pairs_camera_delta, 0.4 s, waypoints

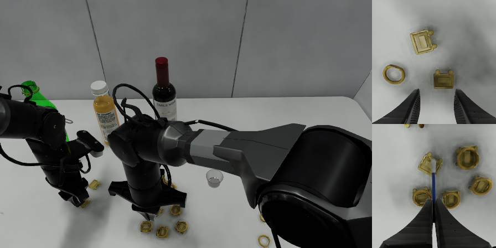R -69 180 549, 2 73 68, 98 13 -16, 1. L -247 157 598, -1 74 68, 74 46 -49, 34. Camera 561, 0 -72 -69

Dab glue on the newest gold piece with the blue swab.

R: position x=+97 y=-67 z=+19 rotation rx=-0.6 ry=+1.9 rz=+2.5 grip=-1 | L: position x=+0 y=+0 z=+0 grip=+1
